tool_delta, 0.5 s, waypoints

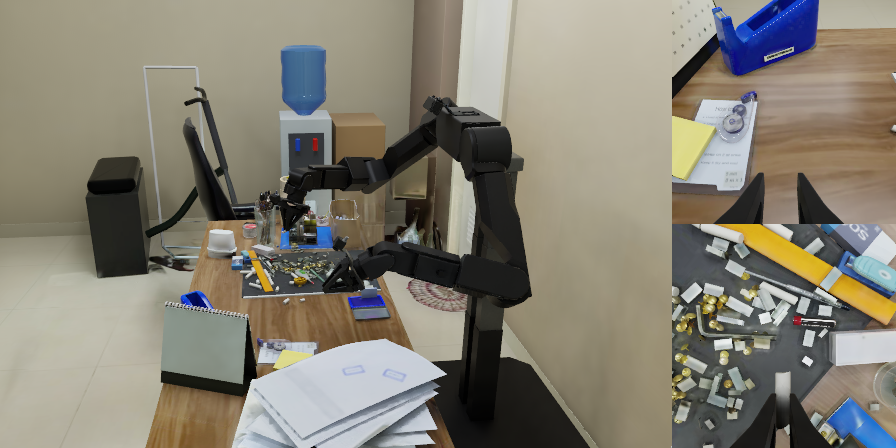R -163 705 1898, -28 94 -22, -73 -6 69, 7. L -23 689 1410, -86 50 -5, -6 -1 100, 19. Camera 824, 0 34 94, 100 0 0

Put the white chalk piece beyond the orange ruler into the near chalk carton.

R375544427510484439494 L500500500500500500501
